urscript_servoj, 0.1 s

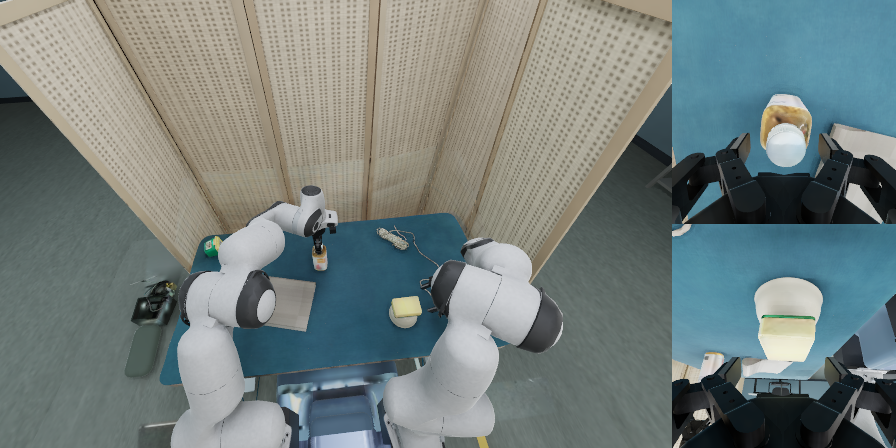R joints -12 13 -31 -135 43 100 -27, 352 -386 132, 4 78 -62, -100 1 -4, 85. L joints -2 29 -21 -97 12 124 18, 629 18 174, 0 0 -100, -100 1 0, 70. Camera -50 -19 1123, 64 -4 -77, -10 -100 -3
servoj([-0.2101, 0.2351, -0.5388, -2.3628, 0.7553, 1.7529, -0.4657]) # right
rq_move(1) # right
servoj([-0.0406, 0.5121, -0.3636, -1.6922, 0.2112, 2.1653, 0.3131]) # left
rq_move(45) # left

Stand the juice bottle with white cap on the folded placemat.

servoj([-0.2098, 0.2348, -0.5444, -2.3435, 0.7194, 1.7202, -0.4211]) # right
servoj([-0.0443, 0.5098, -0.3607, -1.7004, 0.2161, 2.1718, 0.3038]) # left
rq_move(44) # left
